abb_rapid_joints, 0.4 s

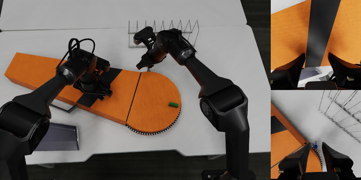R joints 25 129 -108 3 57 -17, 471 -95 96, 21 17 -96, 59 -81 -2, 35. L joints -24 121 -87 -1 65 1, 348 128 80, -3 1 -100, -47 -88 0, 72. Camera -1 6 908, 39 -4 -92, -5 -100 2
T_ROB_R: MoveAbsJ [25.3,129.4,-108.0,3.5,57.5,-16.5], vmax, fine, tool0;
T_ROB_R: g_MoveTo 35.2;
T_ROB_L: MoveAbsJ [-23.8,120.9,-87.3,-1.4,64.8,0.6], vmax, fine, tool0;
T_ROB_L: g_MoveTo 72.3;

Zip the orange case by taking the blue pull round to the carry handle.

T_ROB_R: MoveAbsJ [25.5,130.3,-107.2,3.0,56.3,-16.7], vmax, fine, tool0;
T_ROB_R: g_MoveTo 0.0;
T_ROB_L: MoveAbsJ [-24.1,124.0,-85.9,-0.4,65.2,0.7], vmax, fine, tool0;
T_ROB_L: g_MoveTo 72.1;
